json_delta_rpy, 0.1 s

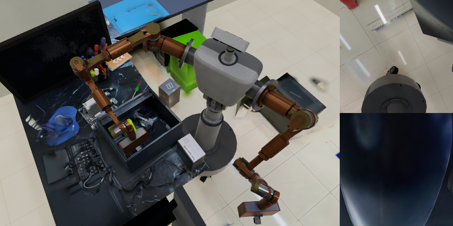R 542 -204 36, 2 8 -100, 97 -25 0, 79. L 481 463 89, 13 1 -99, 65 -76 7, 84. Base. Camera 826 244 1285, -41 -31 -86, -60 80 0

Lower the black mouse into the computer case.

{"right": {"grip": 1.00}}
